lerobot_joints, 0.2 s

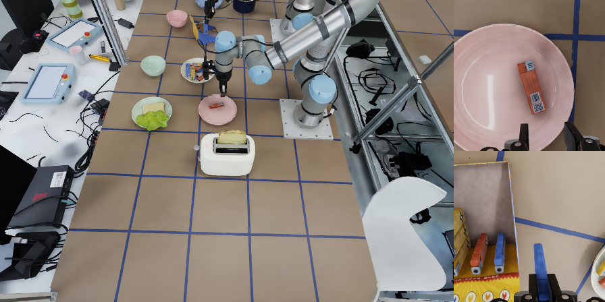R joints 92 -83 116 -138 -80 -194, 548 -180 165, 25 18 -95, -31 95 10, 12. L joints -77 -90 -125 -55 84 9, 443 307 114, 0 -10 -100, 6 -99 10, 38. Camera 456 1138 999, -4 -49 -87, -100 -1 5
{"right_j1.pos": 91.6, "right_j2.pos": -82.9, "right_j3.pos": 115.7, "right_j4.pos": -138.5, "right_j5.pos": -79.9, "right_j6.pos": -194.2, "right_grip.pos": 14, "left_j1.pos": -77.5, "left_j2.pos": -90.3, "left_j3.pos": -125.1, "left_j4.pos": -55.2, "left_j5.pos": 84.2, "left_j6.pos": 9.1, "left_grip.pos": 44}

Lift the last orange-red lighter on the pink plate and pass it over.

{"right_j1.pos": 91.1, "right_j2.pos": -82.8, "right_j3.pos": 115.0, "right_j4.pos": -137.5, "right_j5.pos": -81.7, "right_j6.pos": -196.2, "right_grip.pos": 0, "left_j1.pos": -77.2, "left_j2.pos": -89.7, "left_j3.pos": -126.0, "left_j4.pos": -54.5, "left_j5.pos": 86.2, "left_j6.pos": 4.3, "left_grip.pos": 43}
